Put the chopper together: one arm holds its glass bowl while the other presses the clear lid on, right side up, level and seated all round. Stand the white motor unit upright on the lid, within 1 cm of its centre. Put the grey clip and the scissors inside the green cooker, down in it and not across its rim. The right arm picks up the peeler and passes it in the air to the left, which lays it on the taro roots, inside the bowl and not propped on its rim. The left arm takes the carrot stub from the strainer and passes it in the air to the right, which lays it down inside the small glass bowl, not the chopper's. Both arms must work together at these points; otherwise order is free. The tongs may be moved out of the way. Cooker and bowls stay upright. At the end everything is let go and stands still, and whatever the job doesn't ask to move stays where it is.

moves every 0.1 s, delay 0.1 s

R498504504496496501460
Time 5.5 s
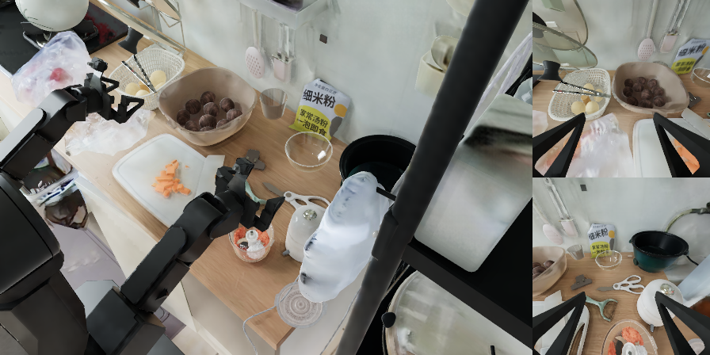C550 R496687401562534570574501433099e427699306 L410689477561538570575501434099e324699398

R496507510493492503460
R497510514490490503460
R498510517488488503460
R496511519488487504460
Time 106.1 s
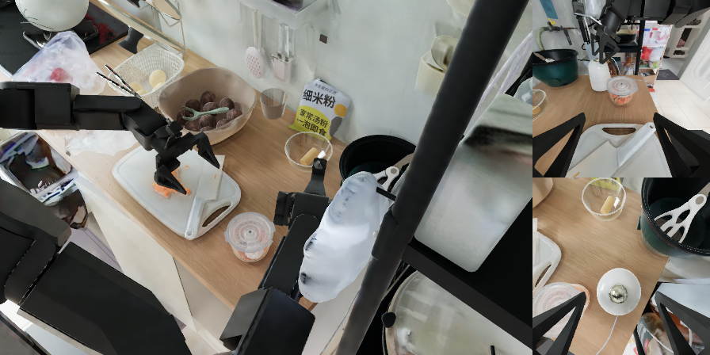C550 R521698389513585552598499478099e491650290 L461698413571526435433500426099e354669455

R498523501
R496524501
R496521501
R496518499
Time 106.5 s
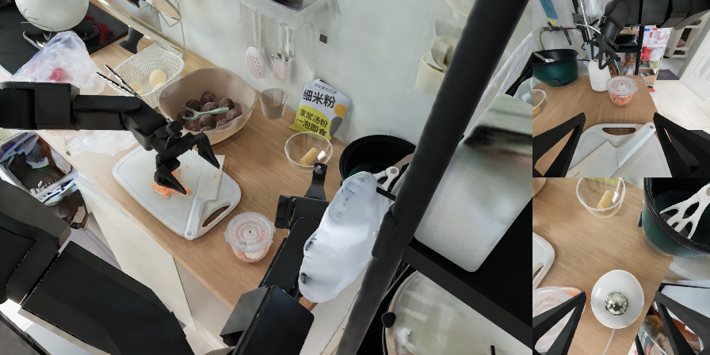C550 R522703391513585552598498478099e491652292 L461698413571526435433500426099e354669455

R496517499
R496517499
R495519500
R495518500
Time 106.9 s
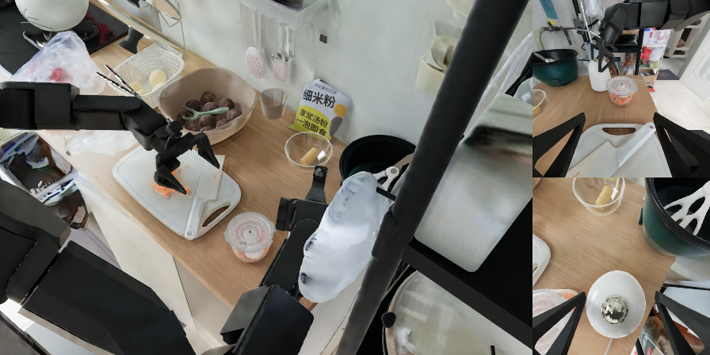C550 R523706391513585552598498478099e491653293 L461698413571526435433500426099e354669455

R495514499
R495511498
R496509498
R496509497
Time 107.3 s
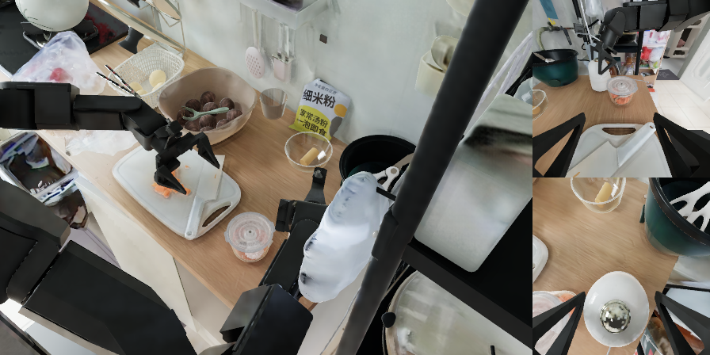C550 R522708392513585552598499478099e491654294 L461698413571526435433500426099e354669455

R496509497
R496508498
R496507498
R497504499
hold
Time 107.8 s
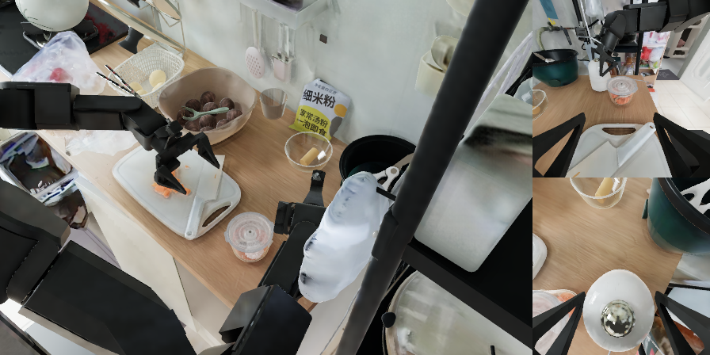C550 R521710391512585551598499478099e490654294 L461698413571526435433500426099e354669455

hold
hold
R500500500500500500461
R500500500500500500461
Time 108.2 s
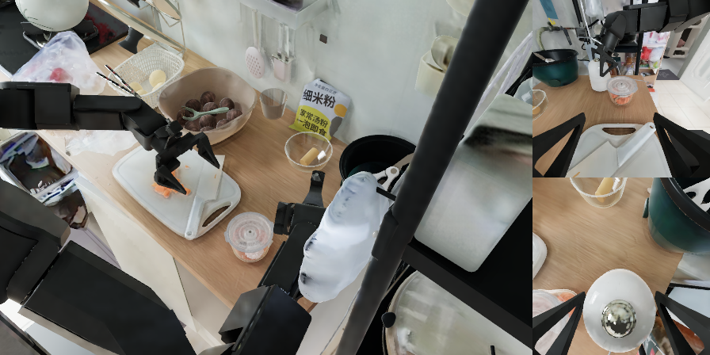C550 R521710391512585551598499478092e490654294 L461698413571526435433500426099e354669455

R500500500500500500475
R500501500500500500475
R500501500500500500475
R500483500
R500465500
R497443502
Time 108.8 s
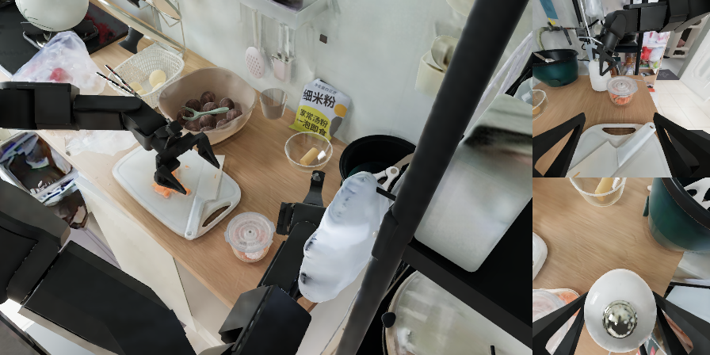C550 R520710390510587548597501478085e490654294 L461698413571526435433500426099e354669455

R498424504504499497490
R492426507506499495490
R481441508507498494490
R467460506505496496490
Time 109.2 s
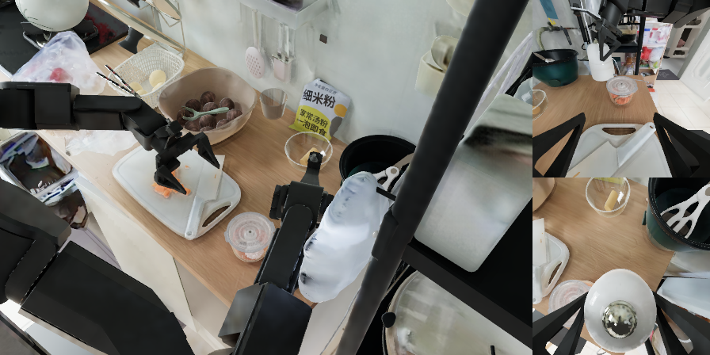C550 R516693389510588547597502476085e492650291 L461698413571526435433500426099e354669455

R461474503504497498490
R463482500503498498490
R467486499503497497490
R472486501503497497490
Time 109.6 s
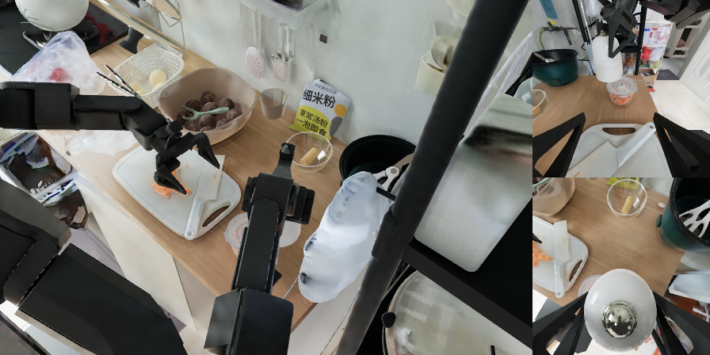C550 R502689390510587548597502477085e490651289 L461698413571526435433500426099e354669455

R477487502503498498490
R480489503503498498490
R483491503503498498490
R484491504503498499490
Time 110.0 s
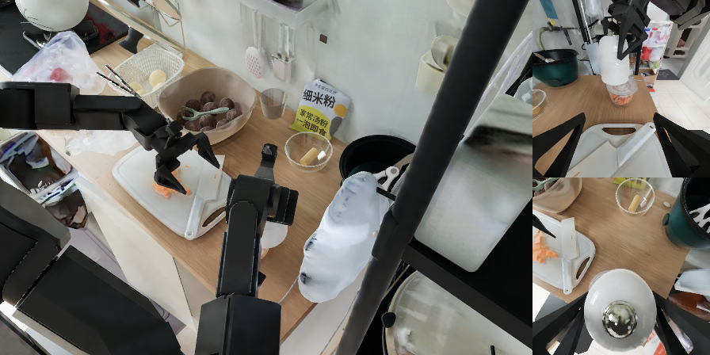C550 R496689389511587548597500477085e489652287 L461698413571526435433500426099e354669455

R486491504503498499490
R488490504503498499490
R489490504503498499490
R489490504503498499490
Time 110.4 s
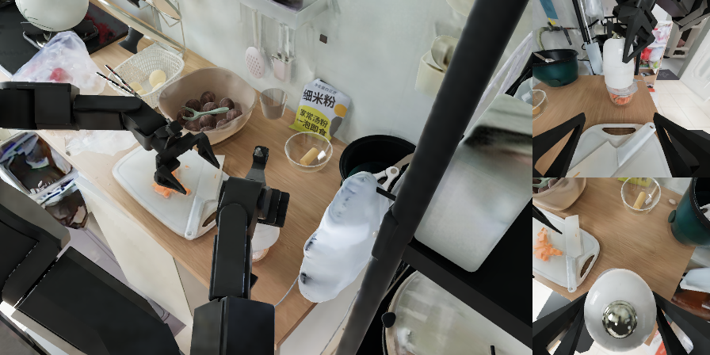C550 R492689388511587548597500477085e488653287 L461698413571526435433500426099e354669455

R489491504503498499490e503496502
R492491504502498499490e503495501
R495489503502498498490
R501486504503499498490
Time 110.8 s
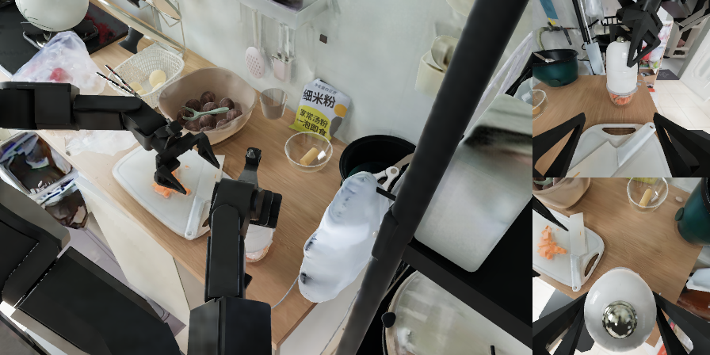C550 R488691388510587548597501478085e488654287 L461698413571526435433500426099e354669455

R501486504503499498490
R501486504503499498490
R501486504503499498490
R501487504503499498490
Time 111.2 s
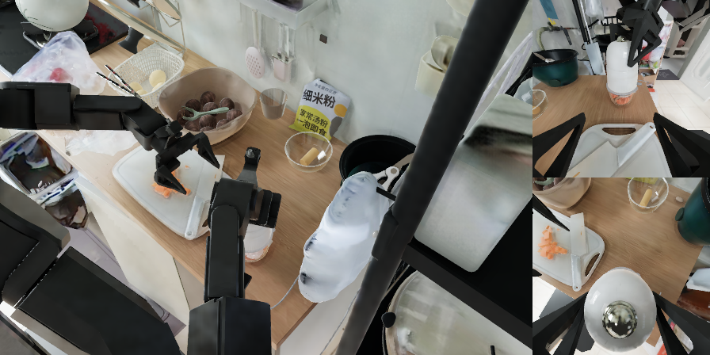C550 R488690389510587549598501478085e488654288 L461698413571526435433500426099e354669455

R503490502
R503495501
R503497500
R502498500
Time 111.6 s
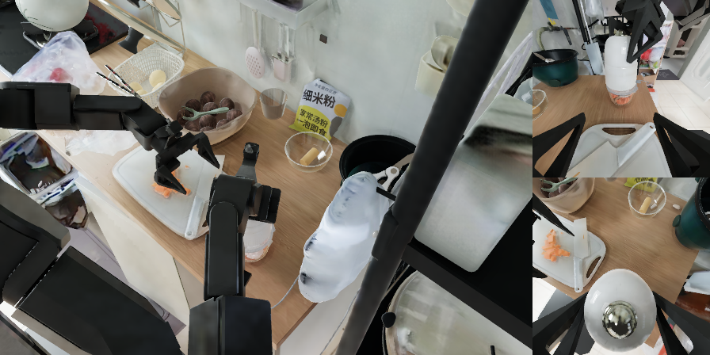C550 R488688390510586550598501479085e488653288 L461698413571526435433500426099e354669455

R502498500
R501499500
hold
hold
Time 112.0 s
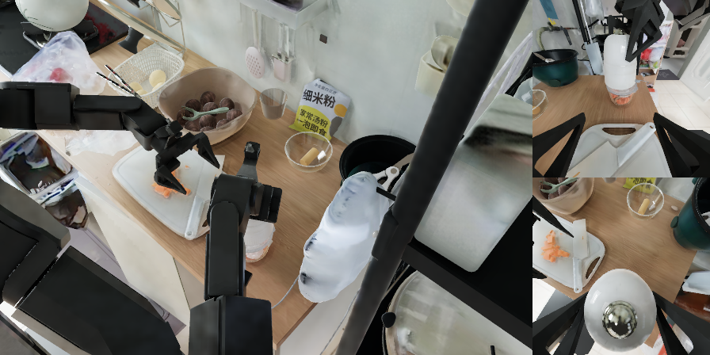C550 R488687390511586550598500479085e488653288 L461698413571526435433500426099e354669455

hold
R499504499
R498507499
R497511498
R496514497
R496517496
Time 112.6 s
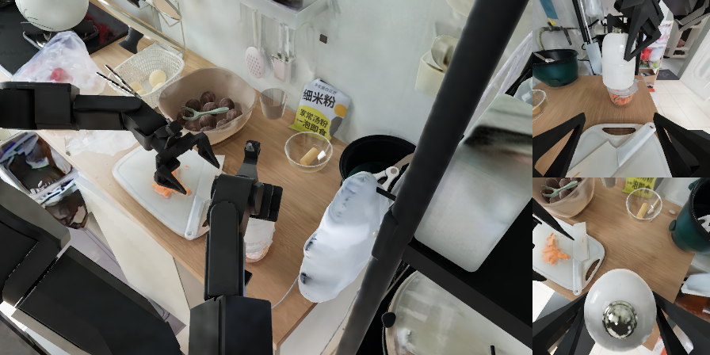C550 R489687390512584552598499478085e488653288 L461698413571526435433500426099e354669455

R496519496497500502490
R498517496497500501490
R498514497
R497512497
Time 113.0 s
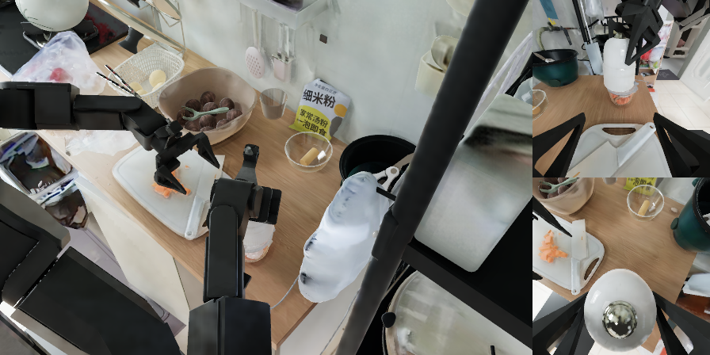C550 R489689390512585552598499479085e488653287 L461698413571526435433500426099e354669455

R497511497498501502490
R497511497
R498509498
R499505500
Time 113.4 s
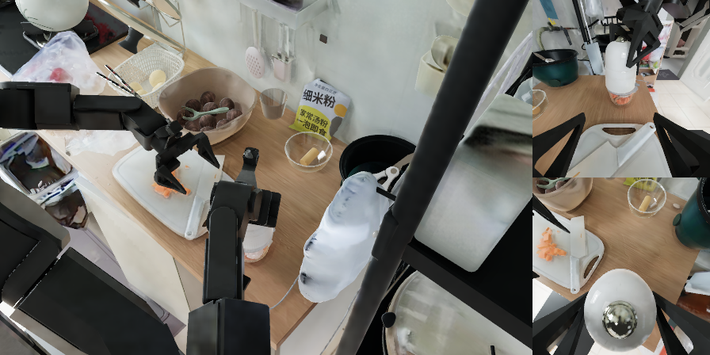C550 R488691389512585551598499479085e488654287 L461698413571526435433500426099e354669455

R499503500
R499503500
R498503500
R499503500
R499503500
R499502500
R499502500
R499502500
R499502500
hold
R499502500500500500515
R499502500499500500515
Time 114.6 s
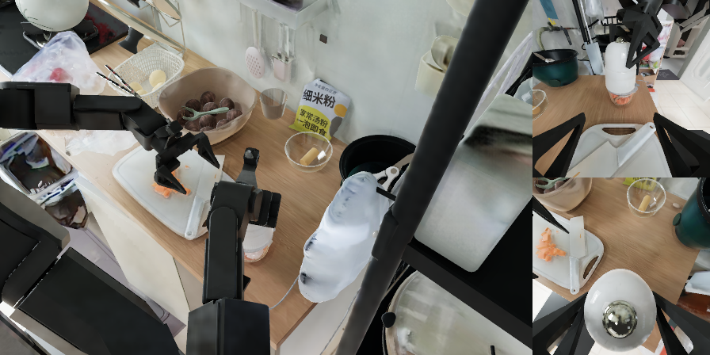C550 R488691389512585551598499478086e488654287 L461698413571526435433500426099e354669455

R499501499499500500514
R501498499
R502497499
R502497499
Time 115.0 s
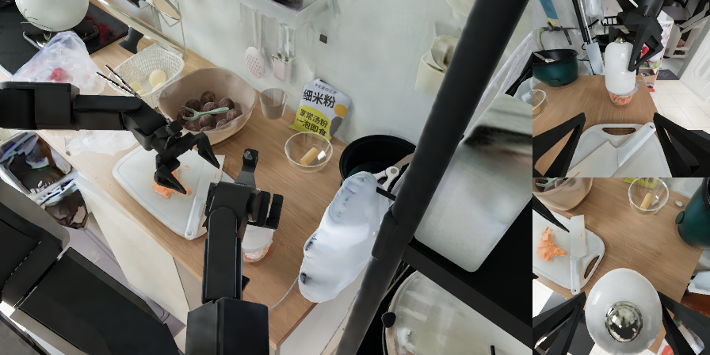C550 R488692390511586551598500478099e487654287 L461698413571526435433500426099e354669455

R501497500
R500487494
R498478487
R495465478
R493458474
R489461473
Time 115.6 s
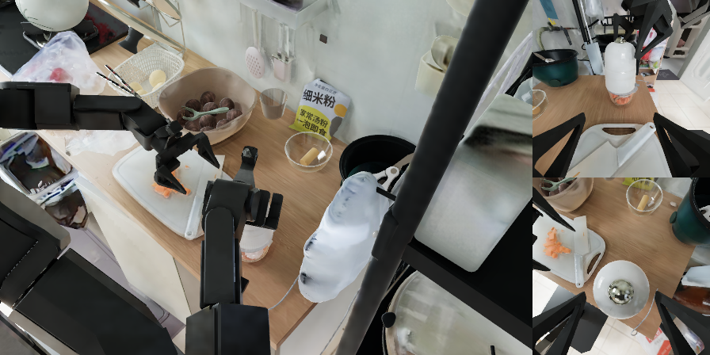C550 R487684384511586550597500477099e488650283 L461698413571526435433500426099e354669455

R488465476
R492479485
R496490494
R497499499
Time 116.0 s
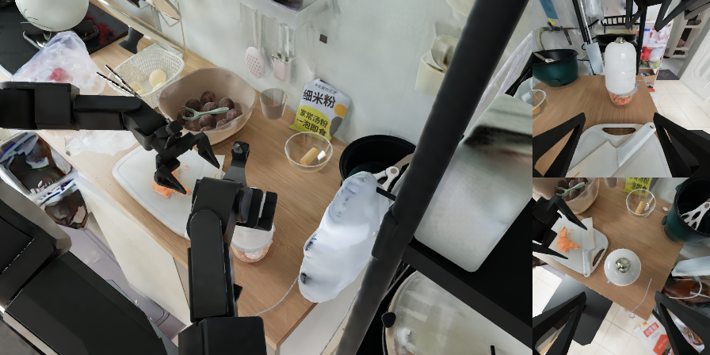C550 R484674377512585551598499478099e488641276 L461698413571526435433500426099e354669455

R497500499
R498499499
R497499499
R498499499
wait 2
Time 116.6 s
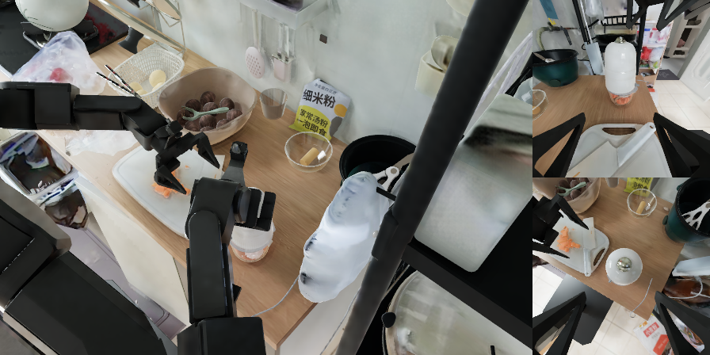C550 R483674377512585551598499478099e488641276 L461698413571526435433500426099e354669455

hold
hold
hold
hold
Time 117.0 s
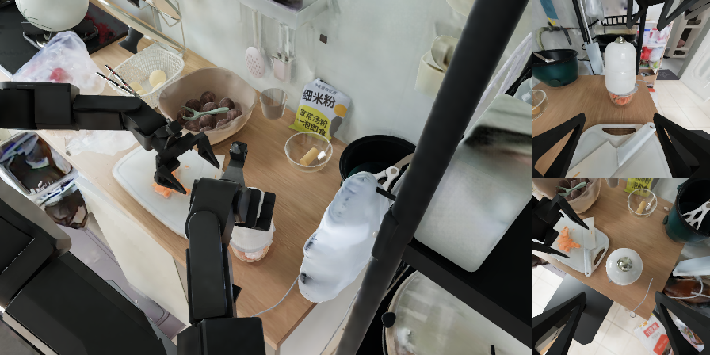C550 R483674377512585551598500478099e488641276 L461698413571526435433500426099e354669455

hold
hold
hold
hold
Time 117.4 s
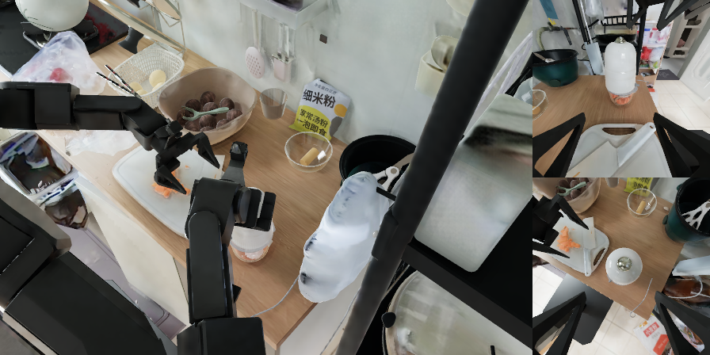C550 R484674377512585551598499478099e488641276 L461698413571526435433500426099e354669455

hold
hold
hold
hold
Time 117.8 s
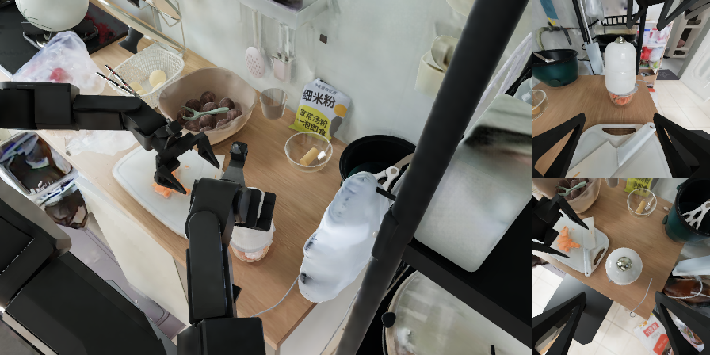C550 R484674377512586551598499478099e488641276 L461698413571526435433500426099e354669455

done
